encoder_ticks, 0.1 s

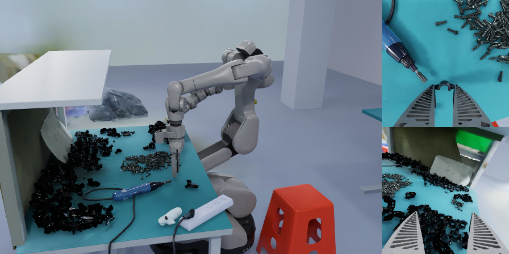R joints -156 5 5 -167 -20 -25 17, 352 -256 154, 91 1 -41, 14 -95 28, 119. L joints -19 49 120 -79 -89 72 -13, 527 332 46, 1 1 -100, -51 -86 -1, 43. Camera 987 1732 810, -34 -88 -34, -93 36 0
268,2105,2106,144,1826,1766,2246,119,1828,2604,3412,1151,1031,2871,1904,43

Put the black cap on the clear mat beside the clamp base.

268,2105,2106,144,1826,1766,2246,119,1794,2590,3461,1152,1006,2854,1895,0
